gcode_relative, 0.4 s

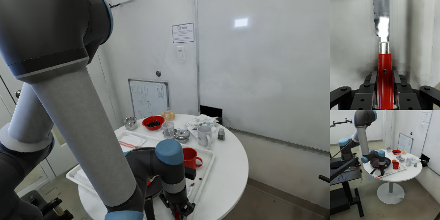R 350 -286 29, 0 0 -100, 9 -100 0, 14. Camera 67 -510 611, 71 56 -43, 56 -82 -12

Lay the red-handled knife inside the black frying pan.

G91 G1 X0.0 Y0.1 Z18.0 A-0.2 B-0.2 C0.0 S0.2
